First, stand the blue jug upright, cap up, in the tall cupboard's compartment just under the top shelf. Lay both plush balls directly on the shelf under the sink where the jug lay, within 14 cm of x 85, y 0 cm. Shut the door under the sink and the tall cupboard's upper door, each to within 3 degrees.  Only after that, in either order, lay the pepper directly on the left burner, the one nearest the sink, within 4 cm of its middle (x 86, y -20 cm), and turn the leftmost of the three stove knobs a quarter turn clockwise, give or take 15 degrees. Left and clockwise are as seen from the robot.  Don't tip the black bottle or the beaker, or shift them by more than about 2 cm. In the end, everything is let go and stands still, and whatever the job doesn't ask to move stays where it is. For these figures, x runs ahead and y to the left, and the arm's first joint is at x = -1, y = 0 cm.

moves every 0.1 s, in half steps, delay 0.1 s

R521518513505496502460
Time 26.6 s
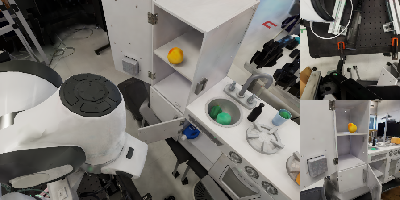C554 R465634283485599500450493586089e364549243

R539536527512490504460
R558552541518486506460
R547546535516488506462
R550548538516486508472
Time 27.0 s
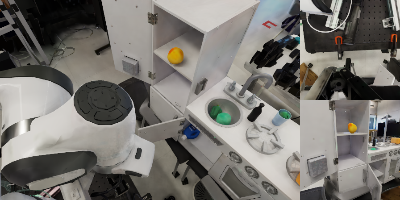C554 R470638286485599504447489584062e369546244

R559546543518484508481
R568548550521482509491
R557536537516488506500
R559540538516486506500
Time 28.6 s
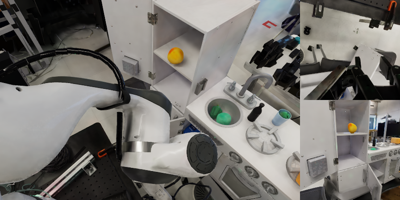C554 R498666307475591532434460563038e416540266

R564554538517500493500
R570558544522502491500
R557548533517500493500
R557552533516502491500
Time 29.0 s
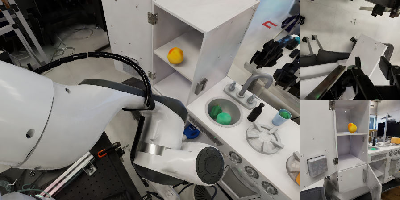C554 R506673312477589540434456560038e425543272

R563554537518504490500
R570560542523508488500
R556548531518504490500
R558554530517506489500
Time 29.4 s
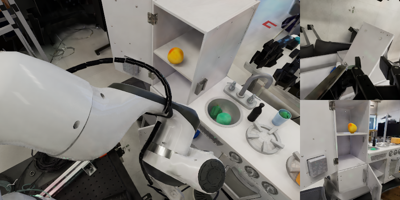C554 R512681318482585549434453558038e434547278

R562554535519506488500
R568560543522508486500
R554548532518506490500
R556552531517508489500
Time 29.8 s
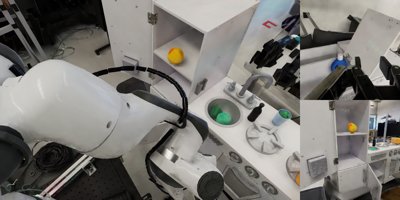C554 R519689322488581557434450557038e442552281

R562556535521510487500
R570560542524512484500
R556548531516508487500
R557554533516510487500
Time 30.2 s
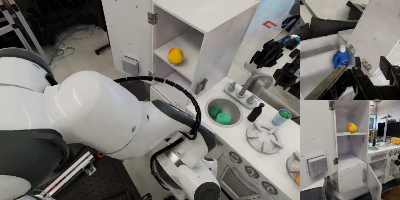C554 R526697327495576565435448556038e450559284

R561556537518512486500
R566562544521516483500
R552550532516512487500
R554554532516514487500
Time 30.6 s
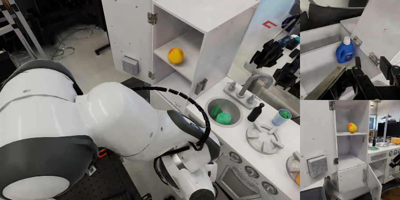C554 R532705333503570571436447555038e457566285

R560556536517516484500
R564558538518518482500
R552550532514514486500
R548548528512514486500
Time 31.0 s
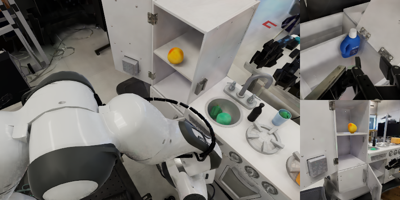C554 R538713338512564576438446556038e463574286

R545538525510512487500
R544532523510512487500
R538526519509512490500
R535522516507510491500
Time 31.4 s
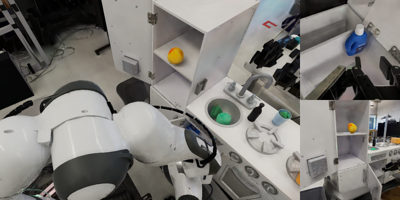C554 R542720341519560578439445557038e467581287

R529518512507508491500
R526514511505506491500
R525512509505506491500
R524510512505506491500
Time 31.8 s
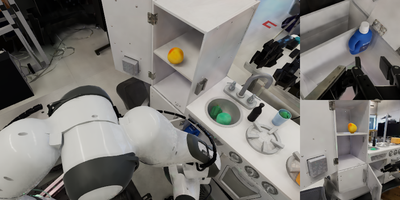C554 R545723343523557579440445558038e469585287

R524510512505506491500
R521506509506504493500
R517502504504504494500
R514498503504502494500
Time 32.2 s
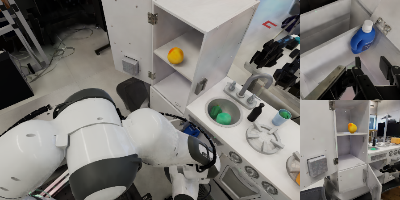C554 R547725344526556579440445559038e470587288

R512494502504502494500
R512492502502502495500
R510492502502502495500
R507494501
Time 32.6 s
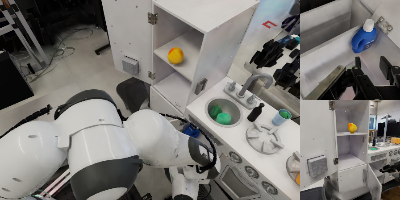C554 R547725344527555579440445559038e471588287

R504496500
hold
hold
hold
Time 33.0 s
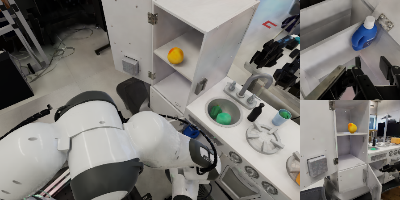C554 R548725344528554579440446558038e471588287

hold
R491518515496494517500
R485536526493490531500
R478554540491484545500
R476566547487482553500
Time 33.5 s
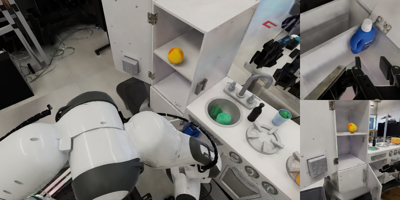C554 R547726346522556580442442557038e471590287

R476574551484482556500
R476580551484480556500
R483582559487484547500
R489584563490488534500
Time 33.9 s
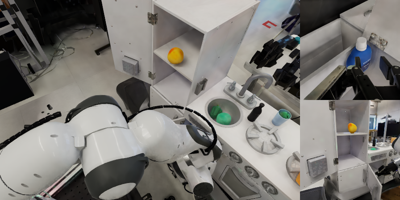C554 R543734354501562578453431555038e473598291

R492576560490490524500
R492564549492492516500
R494550537494494511500
R495536524495494509500
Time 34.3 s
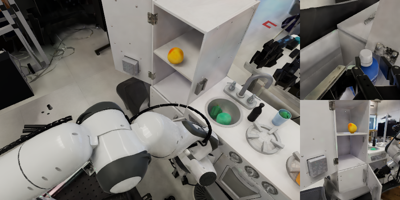C554 R543743363493563577459428556038e474610296

R494528516494494507500
R493520509494496507500
R492516508494496507500
R491512504494496507500
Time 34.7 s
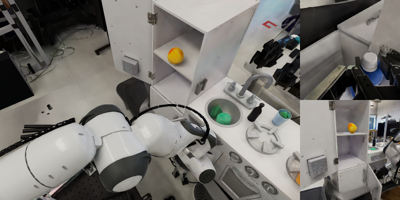C554 R543746366492563577459427555038e473614297

R490510502494496507500
R489510500494494507500
R489510500494494507500
R487508501494494507500
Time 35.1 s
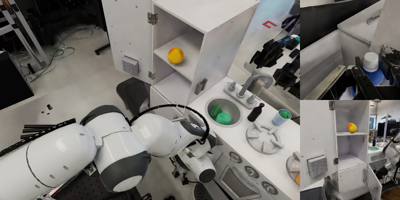C554 R543747366492563577459427555038e473615297

R489508500496496506500
R491506499495496504463
R495502498496498502463
R498500496498500501466
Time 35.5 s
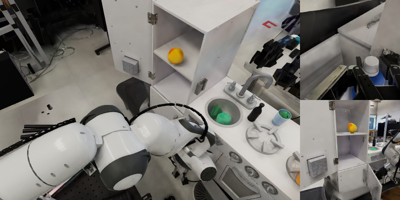C554 R542748366489565575460428556031e473616298

R501498497500500500474
R499498498500500500475
R499498498500500500475
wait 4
R505492491
R508484484
R511474469
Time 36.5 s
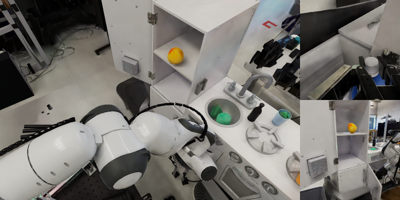C554 R542748366489565575460428557026e473616299

R511464459
R490454446
R468450433
R449448430
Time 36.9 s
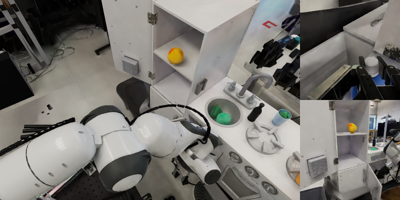C554 R544746361489566574460429558026e473614297

R449454445
R448454454
R452458464
R456460466
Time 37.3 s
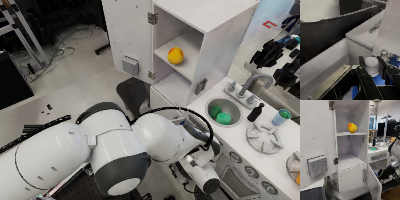C554 R540743353488566574461428558026e474606294

R462462470
R468464474506500498490
R473466477505500496490
R474468480505500496490
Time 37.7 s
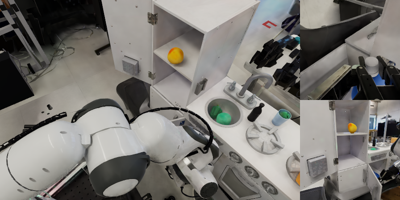C554 R536741349487566574461428558026e473601293

R477470481505500496490
R478470483505502496490
R481472486505502496490
R485474491505502496490
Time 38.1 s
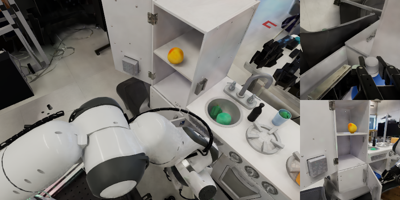C554 R533740346487567573461428558026e473599292

R491476495507502495490
R492476497507502495490
R495478498507502495490
R496478500507502495490
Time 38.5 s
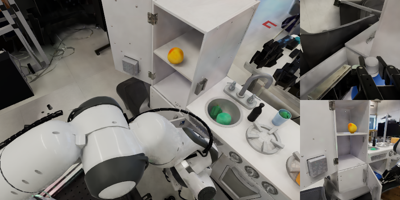C554 R532739345487566574461428558026e473597291

R496480502505502496490
R496484502
R497490503
R499498503
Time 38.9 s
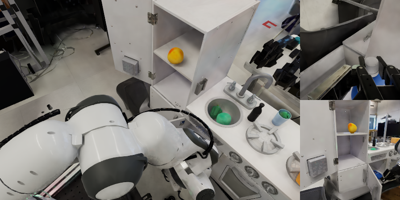C554 R532736345489565575460428557026e472595290

R501502502
R503506501
R503506501
R504506500
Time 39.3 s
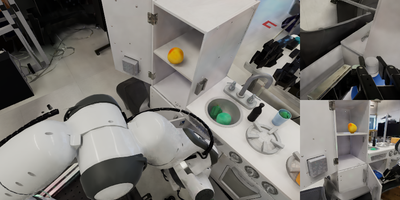C554 R531736345489565575460428556026e472594290

R504506500
R504506500
R504506500
R504506500
R504506500
R504506500
R503506501
R503504501
R503504501
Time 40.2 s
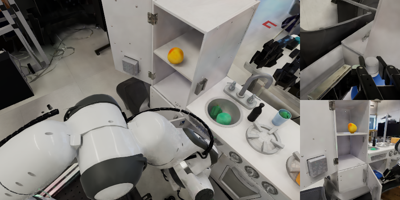C554 R531736345489565575460428556026e472594290

R503504501
R503504501
R503504501
hold
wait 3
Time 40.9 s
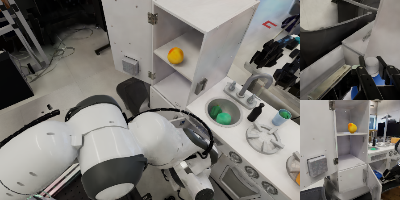C554 R532736345489565575460428556026e473595290

hold
R490480502504512514490
R480462504508524525490
R472444505512532534490
R460428504515536537490
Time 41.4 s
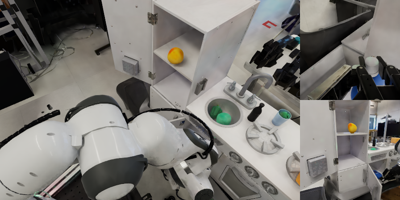C554 R532736346490564576468425558026e472595290

R455414501517538541490
R451406501517540541490
R449402502518540542490
R444402502518540542490
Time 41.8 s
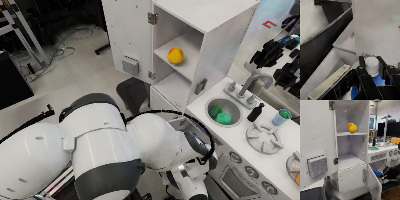C554 R529729347495557582493418557026e471589287

R444402502518540542490
R444404500517540541490
R444402502518538542490
R445402503518538542490
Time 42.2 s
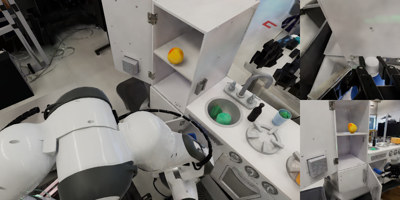C554 R525719348502551586521416549026e468581284

R446396510520538542490
R447390513520538544490
R448384522522536543490
R451378529525534544490
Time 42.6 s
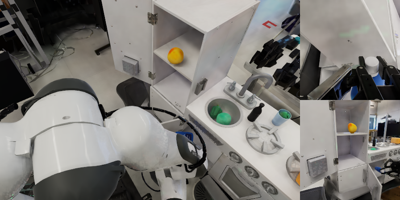C554 R521709351509545589546419536026e464573281

R453370537527532543490
R454368541528532542490
R455366543528532542490
R456364544528532542490
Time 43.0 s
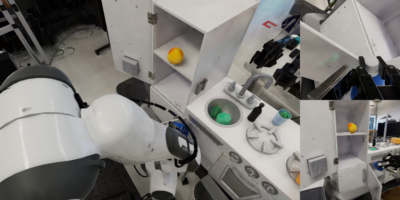C554 R517694359516537592566427518026e457564280

R456368544528530542490
R458372544528530542490
R460386545528530542490
R462402548527530545490
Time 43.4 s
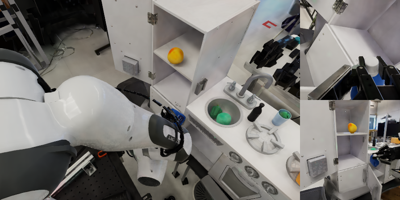C554 R514678368524528593581441497026e448556280

R467426555527528545490
R469444561526526546490
R476470566524524546490
R482486572524524546490
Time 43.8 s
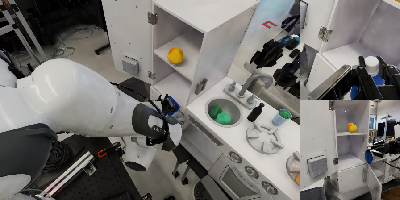C554 R512667378532521592590462477026e443553281

R491500577523524549490
R500510584524524548490
R510520591520520544490
R518526596518518538490
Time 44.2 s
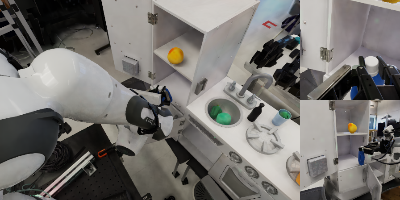C554 R510666389539518590592486463026e443554285

R522526584515514531490
R531526585510510520490
R540528585505506513490
R538524575504504509490
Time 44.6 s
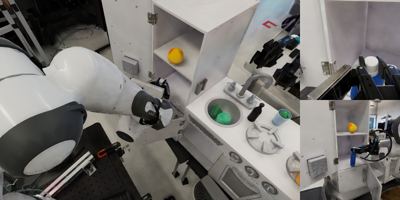C554 R512669402543518589590500457026e448560290

R537524573502502506490
R534522566
R530520557
R527520549500502504490
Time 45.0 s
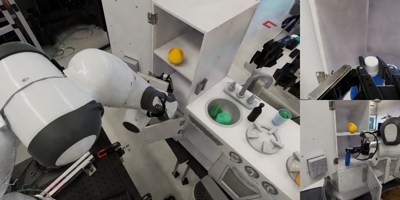C554 R517671411543517589590503456026e452566295

R522518543e521534519
R519516535497502503490e517530515
R515512531
R511508521
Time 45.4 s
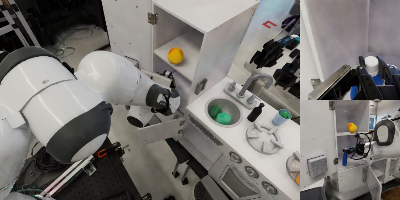C554 R520673417543519588590504456026e455570298

R510510518496502502490
R507512517493500503490
R507512517492500501490
R505512517492500501490
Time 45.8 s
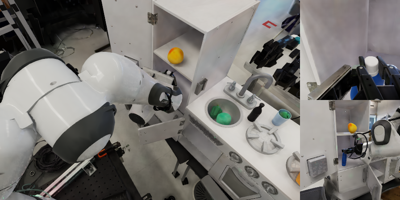C554 R522674419543521588589504455026e456572298

R502512516491500504490
R499512513493500503490
R500508511
R499506509
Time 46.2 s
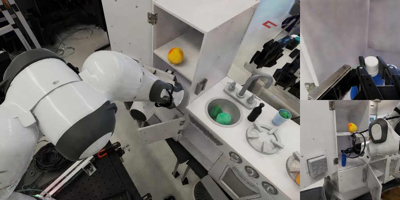C554 R522675420542525587589504455026e456573300

R500506504
R498504505
R497504503
R497502503500500500519
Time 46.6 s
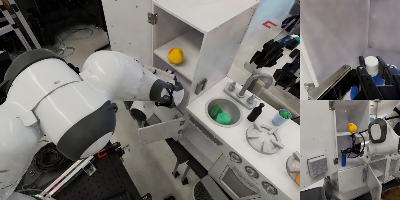C554 R522676421542525587589504455026e456574300

R499502503500500500519
R500502500500500500519
R504502498500500500511
R503502497
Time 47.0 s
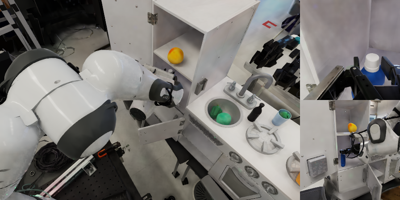C554 R522676421542526587589504455043e456574300

hold
hold
hold
hold
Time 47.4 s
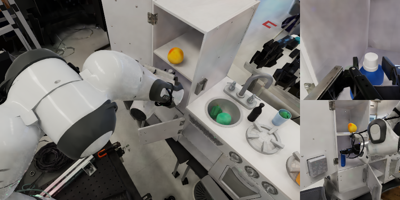C554 R522676421542526587589504455045e456574300

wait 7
R487496475
R476494447
R469492420497496497500
R466488397494492496500
R470480396494490496500
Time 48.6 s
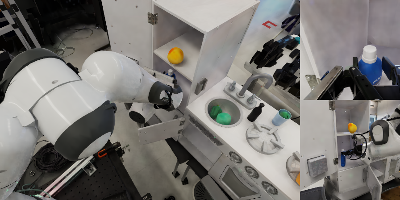C554 R521678417542527587590504456045e456572299

R474478392491486495531
R475480389487482495531
R476482386485478495528
R477482414490484496519
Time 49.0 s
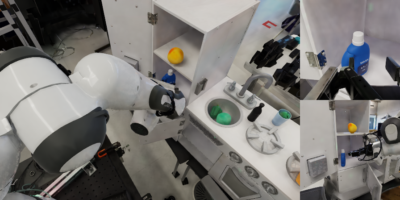C554 R520678403537531588592499461061e454566292

R478486412488484496510
R475490409485480495500
R475492398483476496500
R481490417488484496500
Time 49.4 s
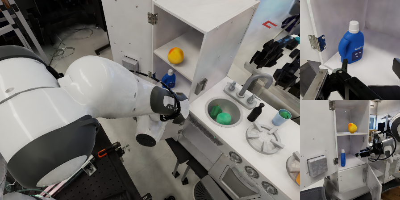C554 R519678392530536588595495470076e452562287

R487488412485484495500
R488488410483480496500
R490490402479476496500
R510486400475474493500
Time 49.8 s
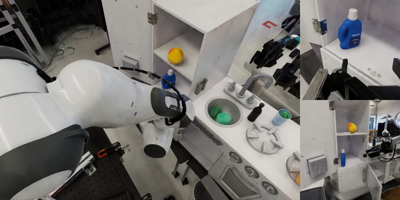C554 R520679380522542588597492479076e450559282

R525484403473472492500
R523484421475476493500
R542482439474476494500
R557482455473476492500
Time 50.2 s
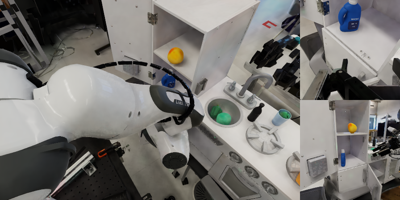C554 R525678367512553584599487494076e449556279

R560482466475478493500
R573484478475480491500
R580488488475478491500
R585492495475478493500
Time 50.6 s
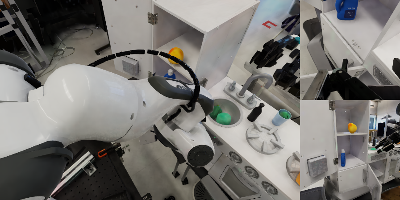C554 R534674361506563577598483506076e449556278

R591496501475478493500
R595498499474476494500
R595500499476476495500
R600500500474476494500
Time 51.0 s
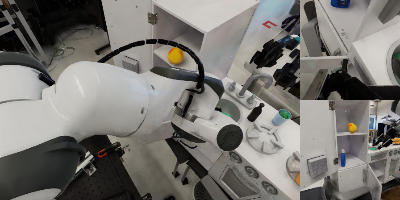C554 R546672359501573568596481519076e453560281

R601500499472476494500
R593500500474478494500
R594500502469480493500
R592502503467480494500
